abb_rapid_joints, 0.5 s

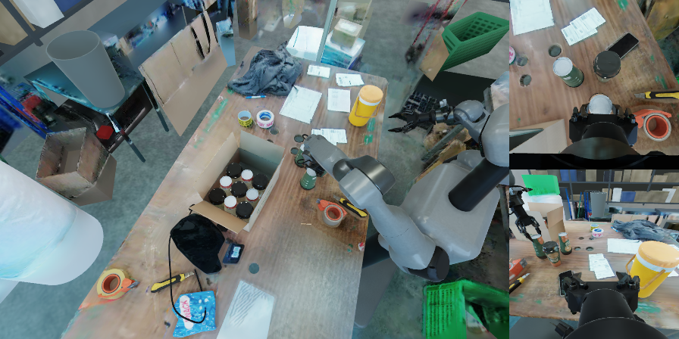R joints 42 -55 -65 125 55 -32 -51, 302 -446 230, 76 31 -56, 40 -92 3, 89. L joints 109 83 -61 -93 -92 21 37, 462 2 147, 0 -26 -97, -100 -1 0, 60. Camera 295 640 1186, 33 -39 -86, -77 -64 0
T_ROB_R: MoveAbsJ [42.3,-54.7,-64.6,124.7,55.2,-31.7,-50.9], vmax, fine, tool0;
T_ROB_R: g_MoveTo 89.4;
T_ROB_L: MoveAbsJ [108.7,83.2,-61.1,-93.1,-92.1,21.5,37.0], vmax, fine, tool0;
T_ROB_L: g_MoveTo 59.6;

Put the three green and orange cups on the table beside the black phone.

T_ROB_L: MoveAbsJ [110.3,82.2,-62.3,-93.2,-90.7,22.7,36.3], vmax, fine, tool0;
T_ROB_L: g_MoveTo 44.8;
